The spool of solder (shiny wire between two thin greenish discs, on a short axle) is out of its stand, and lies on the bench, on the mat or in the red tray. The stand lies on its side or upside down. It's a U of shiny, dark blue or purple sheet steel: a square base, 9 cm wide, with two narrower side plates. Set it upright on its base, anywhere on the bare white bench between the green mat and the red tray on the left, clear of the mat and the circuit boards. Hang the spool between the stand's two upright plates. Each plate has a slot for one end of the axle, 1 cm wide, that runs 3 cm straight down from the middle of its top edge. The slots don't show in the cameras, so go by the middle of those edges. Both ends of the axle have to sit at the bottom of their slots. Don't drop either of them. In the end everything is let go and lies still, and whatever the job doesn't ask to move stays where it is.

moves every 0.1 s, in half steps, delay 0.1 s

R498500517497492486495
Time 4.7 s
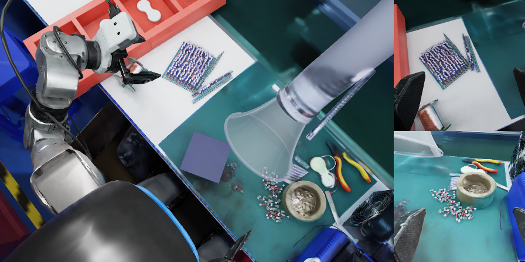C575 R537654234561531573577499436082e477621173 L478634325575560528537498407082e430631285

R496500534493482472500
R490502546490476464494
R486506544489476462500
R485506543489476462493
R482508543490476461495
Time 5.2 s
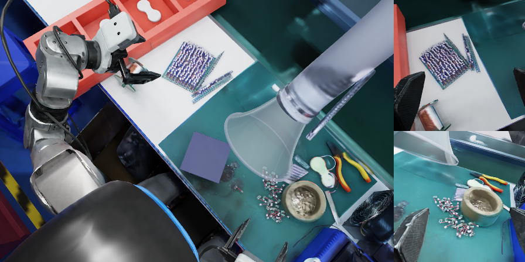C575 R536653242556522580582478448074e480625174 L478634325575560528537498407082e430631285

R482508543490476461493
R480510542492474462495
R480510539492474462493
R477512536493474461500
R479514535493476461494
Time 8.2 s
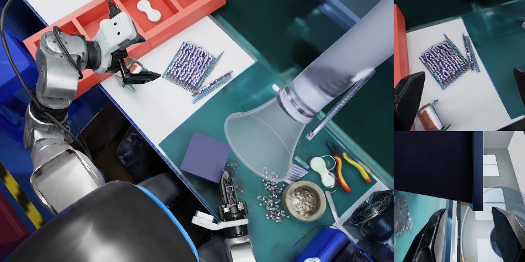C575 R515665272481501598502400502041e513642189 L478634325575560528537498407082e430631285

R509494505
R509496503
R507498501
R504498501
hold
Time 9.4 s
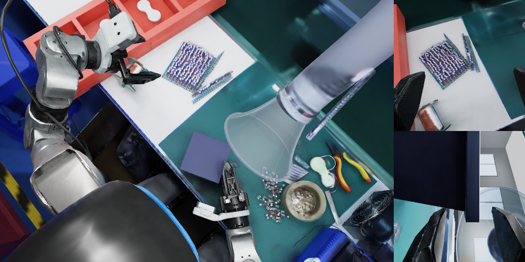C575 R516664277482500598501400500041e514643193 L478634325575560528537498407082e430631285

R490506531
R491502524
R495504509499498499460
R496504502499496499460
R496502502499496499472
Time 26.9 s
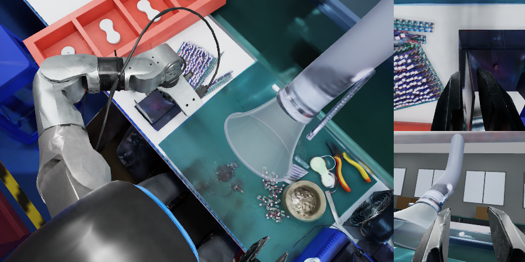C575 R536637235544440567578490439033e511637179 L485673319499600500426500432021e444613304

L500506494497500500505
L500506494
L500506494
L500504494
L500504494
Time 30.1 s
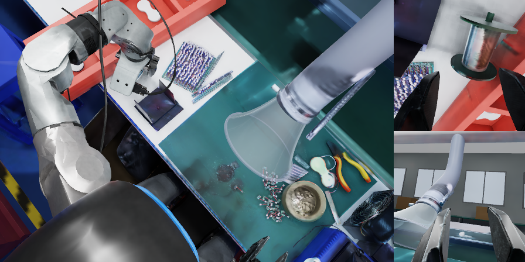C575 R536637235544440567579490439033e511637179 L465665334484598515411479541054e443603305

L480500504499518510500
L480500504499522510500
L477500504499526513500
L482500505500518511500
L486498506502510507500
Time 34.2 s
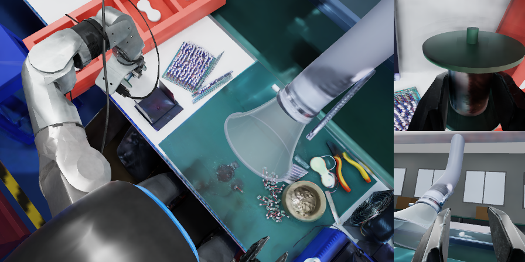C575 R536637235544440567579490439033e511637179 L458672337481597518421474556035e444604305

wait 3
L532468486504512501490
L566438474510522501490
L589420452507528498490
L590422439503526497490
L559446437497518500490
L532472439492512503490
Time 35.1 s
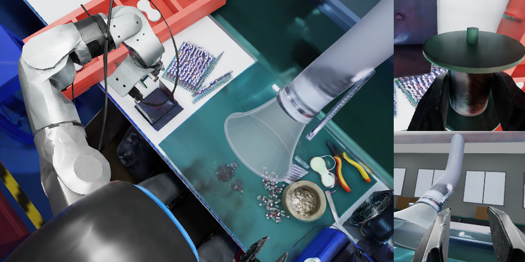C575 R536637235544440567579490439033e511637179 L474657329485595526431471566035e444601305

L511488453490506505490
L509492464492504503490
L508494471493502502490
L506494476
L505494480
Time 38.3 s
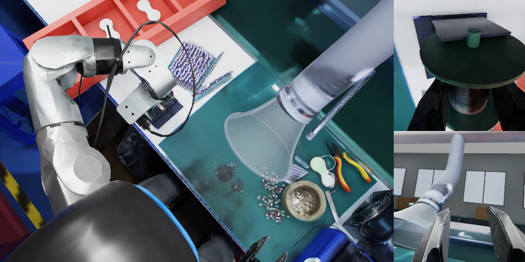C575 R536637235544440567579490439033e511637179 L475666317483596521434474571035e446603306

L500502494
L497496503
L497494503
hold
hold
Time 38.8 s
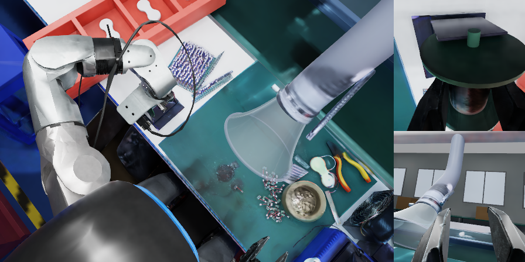C575 R536637235544440567579490439033e511637179 L476667316483597520435474571035e446603306

hold
hold
hold
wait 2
L500496503504500496490
L500490506510502490490
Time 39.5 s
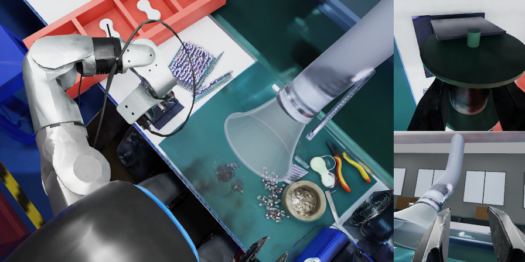C575 R536637235544440567579490439033e511637179 L475666316483597520435474571035e445602305

L504490507514504485490
L508492512518506484490
L506494517517506488490
L505496515511504494490
L506500511507504498490
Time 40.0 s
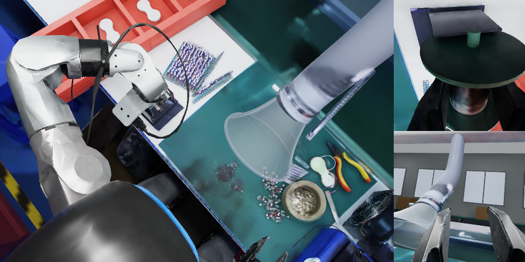C575 R536637235544440567579490439033e511637179 L475664316492597525433476570035e441600304

L503500511507502501490
L503500511507502501490
L500500511507502498490
L502500510506502500490
L500500506
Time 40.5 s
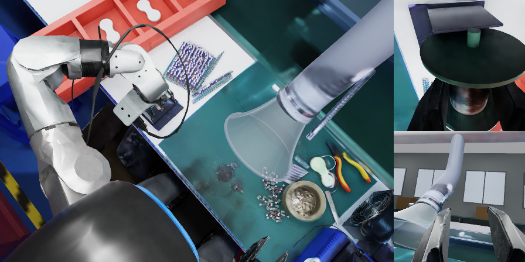C575 R536637235544440567579490439033e511637179 L476664317492596527433475570035e441600304

hold
hold
hold
hold
L499506501
L499512501
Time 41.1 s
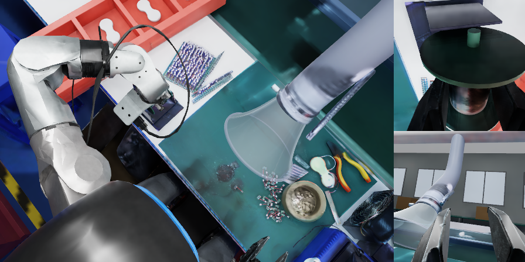C575 R536637235544440567579490439033e511637179 L476664317492596528434474570035e441600304

L500518500
L501522499
L500526497
L499528499
L499526499
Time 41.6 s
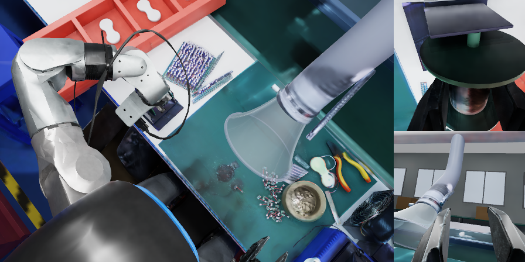C575 R536637235544440567579490439033e511637179 L476668318492596528434474570035e442602304

L499522499
L499516499
L499516499
L500516497
L498518496
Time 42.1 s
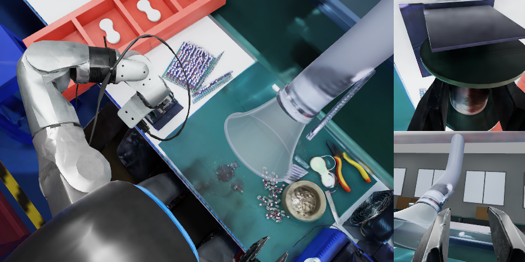C575 R536637235544440567579490439033e511637179 L476672318492596528433474570035e443604304

L498516496
L497512497
L500506497
L498504496
L498504496
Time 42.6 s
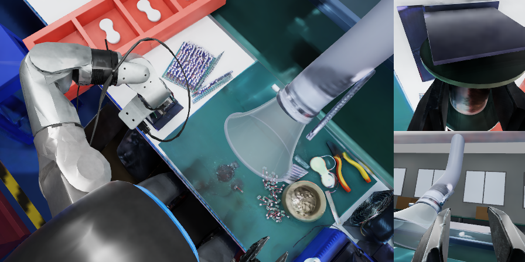C575 R536637235544440567579490439033e511637179 L476674318492596528433474570035e443605305

L498504496
L498502496
L500502497
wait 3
L498502496
L498502496
L497502497499500499522
L497502497499500499522
L497500497500500500519
hold
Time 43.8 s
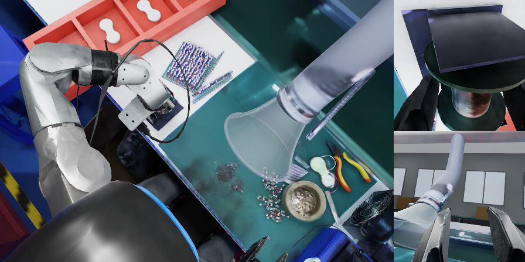C575 R536637235544440567579490439033e511637179 L476674317493596527433475570054e443605304

L497498503
hold
hold
L503468491
L505436483
L509416470
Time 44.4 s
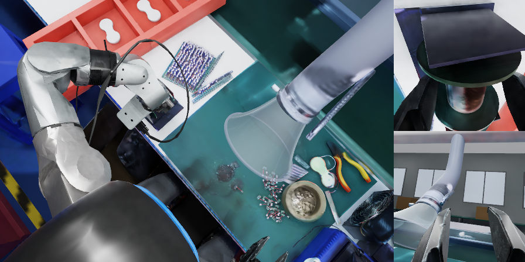C575 R536637235544440567579490439033e511637179 L475671318492595531434471569056e442604304

L513416454489500498500
L509446464490500499500
L506478473490500499500
L504498481490500499500
L505500486493500499500
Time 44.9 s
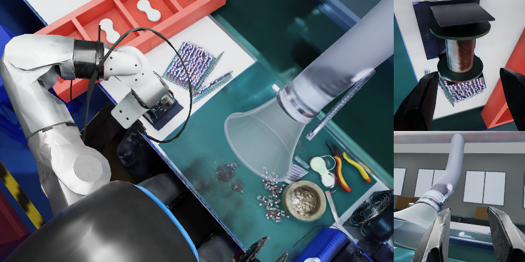C575 R536637235544440567579490439033e511637179 L476659315492595531434471569056e440598303

L504500487493498499500
L505500488493498499500
L504500490
L503500494
hold
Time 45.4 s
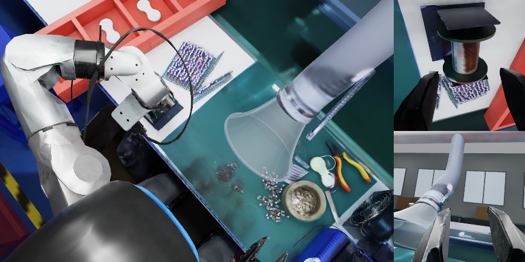C575 R536637235544440567579490439033e511637179 L477659313492596528434474570056e440598303

hold
hold
hold
hold
hold
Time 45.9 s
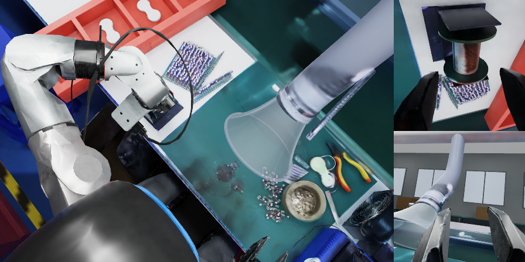C575 R536637235544440567579490439033e511637179 L477659313492596528434474570056e440598303

hold
hold
hold
hold
hold
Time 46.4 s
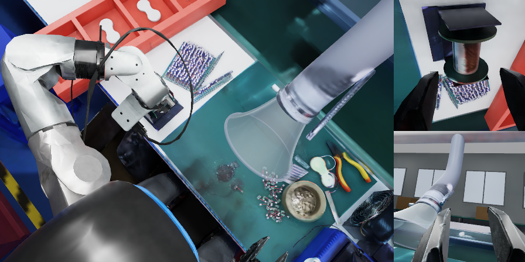C575 R536637235544440567579490439033e511637179 L477659313492596528434474570056e440598303

hold
hold
hold
hold
hold
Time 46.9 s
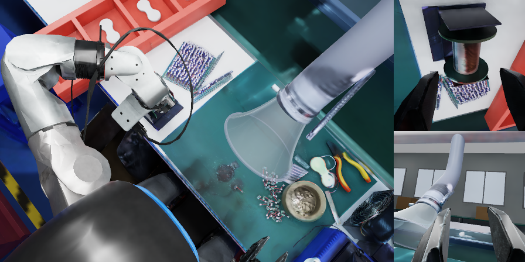C575 R536637235544440567579490439033e511637179 L477659313492596528434474570056e440598303

done
